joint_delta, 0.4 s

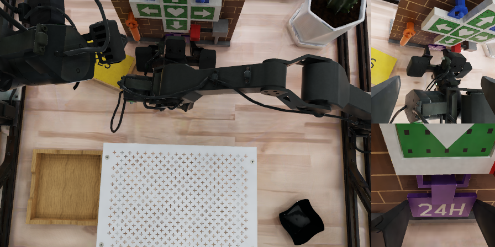R joints -4 143 111 -51 63 83, 189 16 67, 89 -1 -45, -2 -100 0, 59. L joints 0 85 89 -70 -31 -91, 80 130 288, 50 -40 -77, 0 -89 46, 75. Camera -116 -12 742, 14 0 -99, 3 -100 0

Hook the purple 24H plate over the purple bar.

R500500502498500500516 L500500500500500500501
